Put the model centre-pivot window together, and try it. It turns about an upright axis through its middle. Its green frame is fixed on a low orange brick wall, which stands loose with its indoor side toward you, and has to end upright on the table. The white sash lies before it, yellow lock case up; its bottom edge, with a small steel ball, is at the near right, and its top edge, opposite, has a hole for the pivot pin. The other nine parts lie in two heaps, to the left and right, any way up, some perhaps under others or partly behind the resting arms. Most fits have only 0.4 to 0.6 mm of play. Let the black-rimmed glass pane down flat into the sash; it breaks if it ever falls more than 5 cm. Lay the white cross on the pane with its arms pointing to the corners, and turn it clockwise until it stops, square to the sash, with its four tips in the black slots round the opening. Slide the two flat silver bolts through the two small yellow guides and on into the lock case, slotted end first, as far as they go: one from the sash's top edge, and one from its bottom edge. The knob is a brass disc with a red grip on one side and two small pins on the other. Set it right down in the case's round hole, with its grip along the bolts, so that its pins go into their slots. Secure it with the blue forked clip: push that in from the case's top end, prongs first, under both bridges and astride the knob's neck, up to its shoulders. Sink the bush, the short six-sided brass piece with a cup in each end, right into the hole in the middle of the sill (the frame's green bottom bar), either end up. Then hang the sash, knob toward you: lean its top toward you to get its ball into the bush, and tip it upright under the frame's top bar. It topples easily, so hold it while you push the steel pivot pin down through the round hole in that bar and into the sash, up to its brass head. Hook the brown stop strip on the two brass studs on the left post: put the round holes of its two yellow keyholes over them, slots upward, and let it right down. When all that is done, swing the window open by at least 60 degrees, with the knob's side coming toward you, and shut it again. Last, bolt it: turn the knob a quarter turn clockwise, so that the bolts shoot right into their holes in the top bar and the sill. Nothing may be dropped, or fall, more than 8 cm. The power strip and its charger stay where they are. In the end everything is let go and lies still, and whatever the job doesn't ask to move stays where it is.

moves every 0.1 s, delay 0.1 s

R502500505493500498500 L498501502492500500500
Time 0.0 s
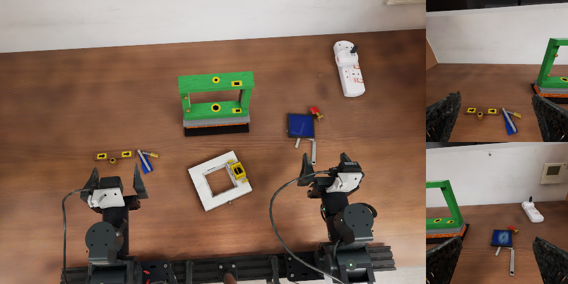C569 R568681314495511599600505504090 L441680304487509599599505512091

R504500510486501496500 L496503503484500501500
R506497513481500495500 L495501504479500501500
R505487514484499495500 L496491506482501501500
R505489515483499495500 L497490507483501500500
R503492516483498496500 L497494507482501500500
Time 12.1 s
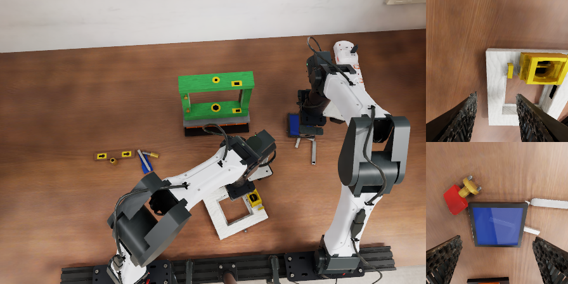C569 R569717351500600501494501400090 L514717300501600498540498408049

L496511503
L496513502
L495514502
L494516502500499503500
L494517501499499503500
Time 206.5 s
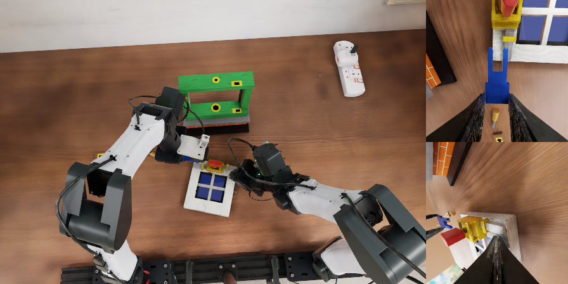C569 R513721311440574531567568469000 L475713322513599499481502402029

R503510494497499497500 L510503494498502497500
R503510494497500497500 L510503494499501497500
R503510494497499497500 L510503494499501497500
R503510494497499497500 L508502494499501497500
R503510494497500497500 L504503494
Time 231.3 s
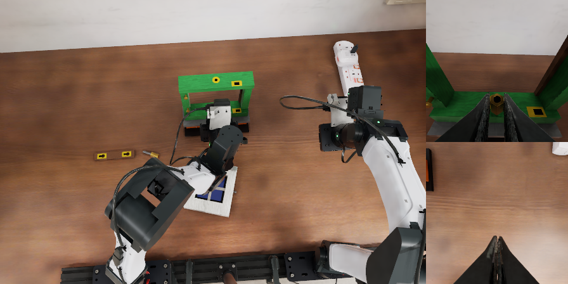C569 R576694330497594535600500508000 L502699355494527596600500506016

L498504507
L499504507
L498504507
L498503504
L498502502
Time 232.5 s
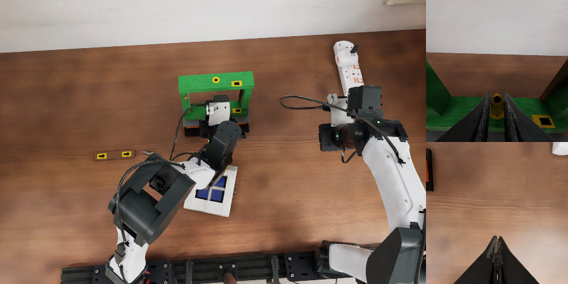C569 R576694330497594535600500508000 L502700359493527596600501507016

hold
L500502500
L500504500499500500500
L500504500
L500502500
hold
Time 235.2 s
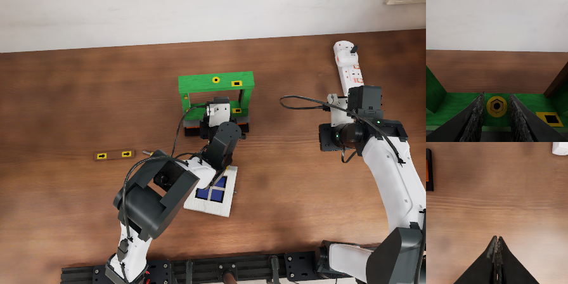C569 R576694330497594535600500508000 L502704359493528596600502507030

hold
L500498500
L500498500
L500497500
L500498500
L500497500
L500497500
L500497500
L500497500
L500497500
L500497500
L500495486
L499492472
L493494469496501508500
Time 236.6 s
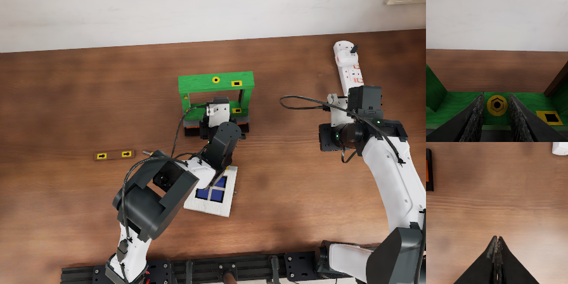C569 R576694330497594535600500508000 L501704358493529595600501507030

L489499473492503515500
L486502478490504520500
L485503479489505522500
L486504479489506523500
L487503480489508523500
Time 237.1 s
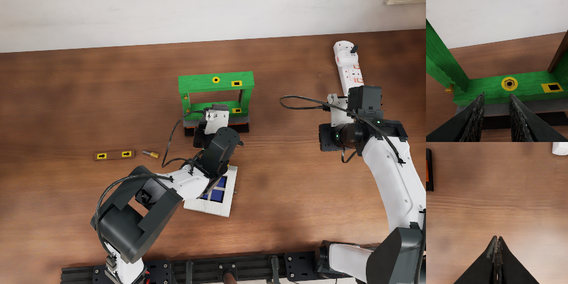C569 R576694330497594535600500508000 L497702349491540591598519501030

L487504481489508523500
L488504483488509523500
L489503485489509522500
L491499489489510520500
L490498490489510519500
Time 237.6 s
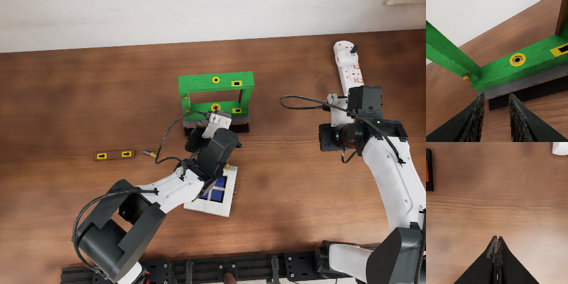C569 R576694330497594535600500508000 L492703342487552584588544486030

L490498491489511519500
L491496492489512517500
L491495492488513517500
L491495493488513517500
L492495495488513516500
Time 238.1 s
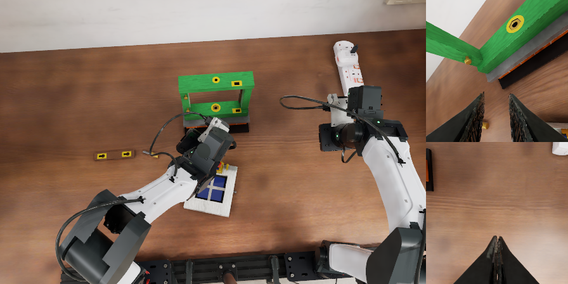C569 R576694330497594535600500508000 L485705335483565574572560464030

L492496495488513516500
L491497496488514516500
L491498496487514515500
L490499497486515515500
L490499498486515515500
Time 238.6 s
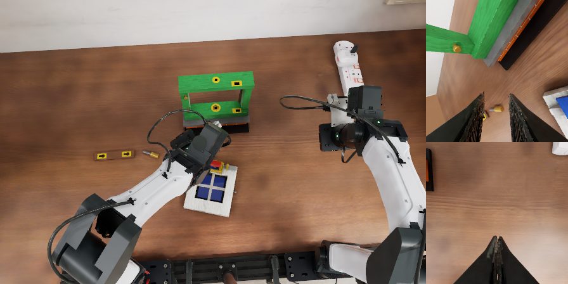C569 R576694330497594535600500508000 L480705331478575563554563444030

L490500498486515515500
L490503498485515515500
L490505499484515515500
L489509499483515515500
L488513499482516515500
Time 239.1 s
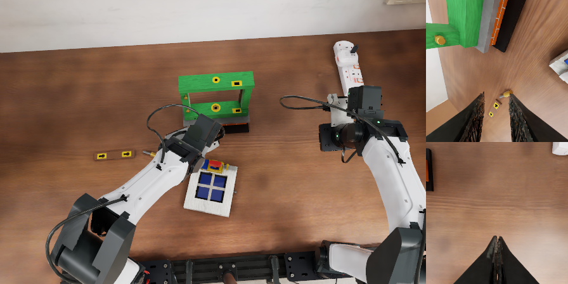C569 R576694330497594535600500508000 L474704329472582549530556423030

L487515499481516514500
L487515499480516514500
L488514500480517512500
L488514500479517510500
L487514500478517508500
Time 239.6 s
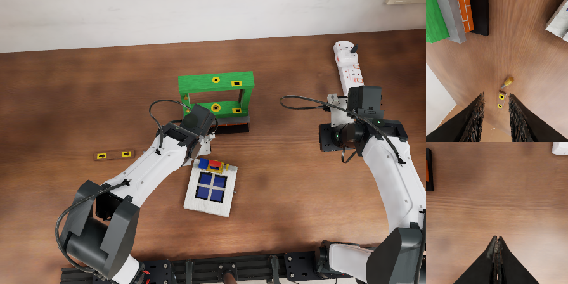C569 R576694330497594535600500508000 L467707327465587534508539408030

L487515500478518507500
L488517499477518506500
L488517498476519505500
L491520500481516503500
L493522501486513501500
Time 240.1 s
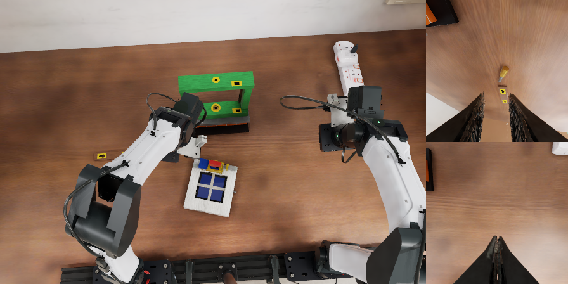C569 R576694330497594535600500508000 L460709327462591516489513401030

L495522500489510501500
L496520499490508501500
L498517500492506501500
L499517501494505500500
L500517501496503500500
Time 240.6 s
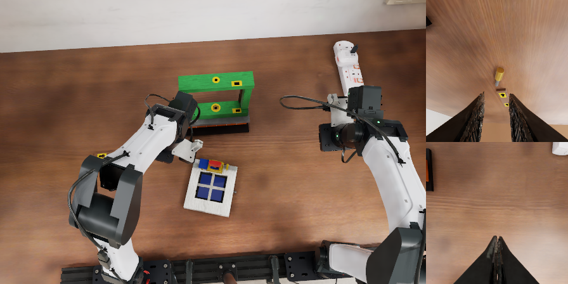C569 R576694330497594535600500508000 L458713327462592510481502402030

L499518501497502500500
L498519498496502501500
L498518496495502501500
L498517494494502502500
L498516494495502502500
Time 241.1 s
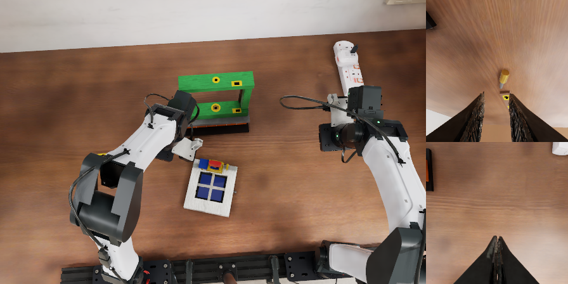C569 R576694330497594535600500508000 L458714328463592511480504402030

L498516494495502501500
L498515494495502501500
L498515493495502502500
L498513493495501501500
L499509494497501501500
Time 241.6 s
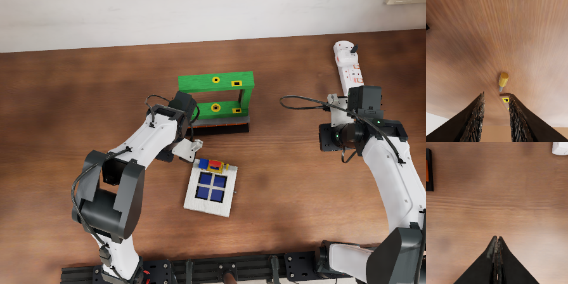C569 R576694330497594535600500508000 L458716328463592510479502402030

L500504497
L500502499
hold
hold
L499502500501504499500
L498504500503507499500
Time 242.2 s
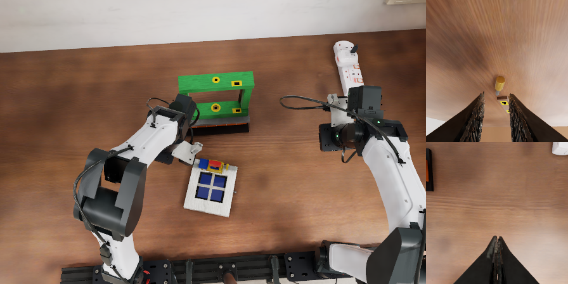C569 R576694330497594535600500508000 L457718327463592508478500402030

L497507497501507499500
L497504498500506500500
L498500501501504500500
L498500501501503499500
L498501500
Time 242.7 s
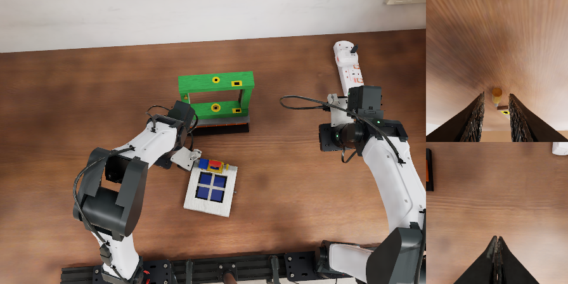C569 R576694330497594535600500508000 L457724326463593510471499404030

L497502501
L498503502
L498504502
L498503500
L498502500
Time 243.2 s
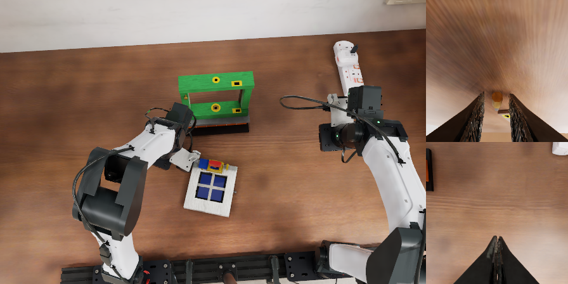C569 R576694330497594535600500508000 L456726326464593512470501405030

L499500500
hold
L499500500500500500492
L499500500500500500492
L499500500500500500484
L500500500500500500486
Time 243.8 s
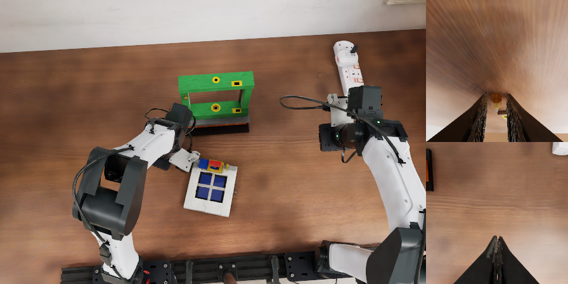C569 R576694330497594535600500508000 L456726326464593512469500405020

L500500500500500500489
L500500500500500500491
L500500500500500500491
L500500500500500500495
L500500500500500500495
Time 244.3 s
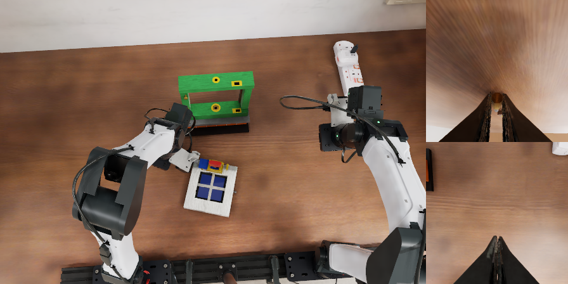C569 R576694330497594535600500508000 L455726326464593512469500405012

L500500500500500500495
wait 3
L501485504502500500490
L503471509503500499490
L504464512505500498490
L504460517511494494490
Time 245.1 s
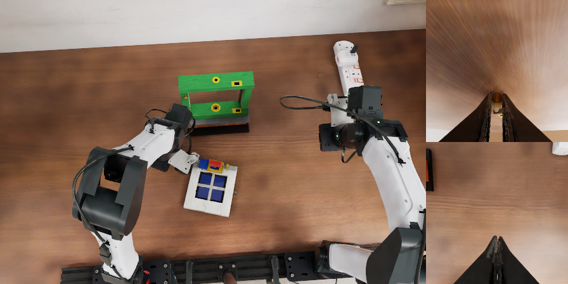C569 R576694330497594535600500508000 L455725324463593508469496405012

L502461513514489490490
R486503497497494498540 L502460513516484486490
R473505494493487497540 L503460515517482484490
R464507491490482495533 L504461514517482483490
R464508494489480494511 L504462512516482483490
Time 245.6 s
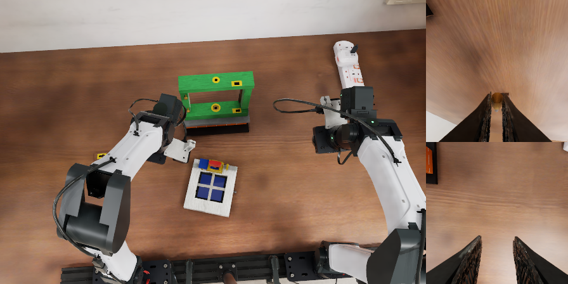C569 R571695327495595530599500516041 L454715328473595516483512402012

R466508496490480492506 L505462512516481482490
R468508497490480492500 L505463511515481482490
R468507496491480492500 L505462513515482481490
R468508496491480492500 L505459516516482481490
R468508496491479491500 L505460516516483480490
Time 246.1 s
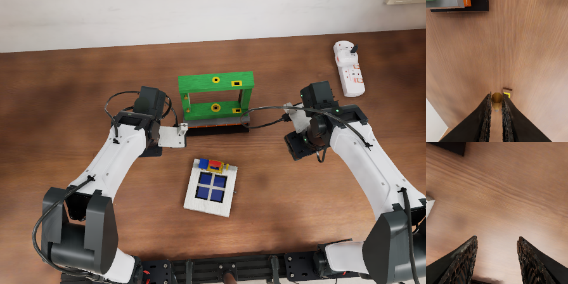C569 R556698324497599514591497542049 L454705331487596526509528404012

R468508496491479491500 L505461515515483480490
R468508497492479491500 L505459515515484479490
R468508497492479491500 L506457516515484479490
R468509496492479490500 L506454518515484478490
R468509496492479490500 L506453520516484478490
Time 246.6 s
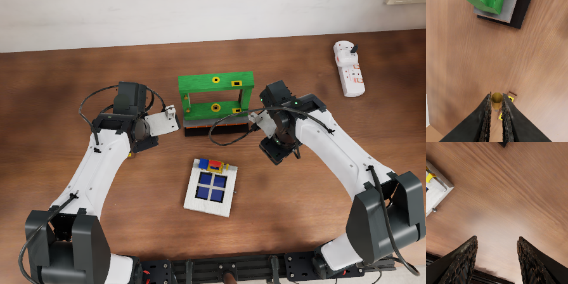C569 R544700321504600503577495563049 L454697335500593538532536412012

R467509495493479490500 L505450523517484477490
R467509495493479490500 L505447525517485477490
R468510495493478490500 L505446525517486477490
R468510496493478490500 L505446527517486477490
R469510496493478490500 L505446527517486477490
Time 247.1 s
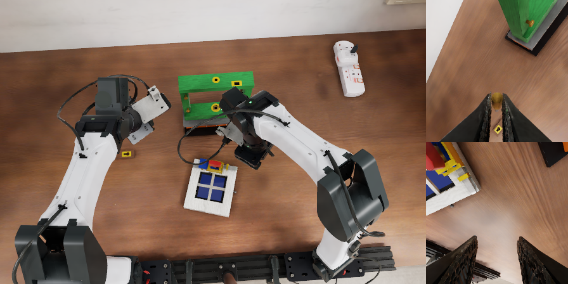C569 R528703317517598494554496584049 L454687343514584553560536428012

R468510495493478489500 L505445527517486476490
R468511495493478489500 L504445528516487476490
R467513495494477489500 L503444528516488475490
R470518498495482491500 L503443530516489475490
R473521500496486493500 L503446530515491474490
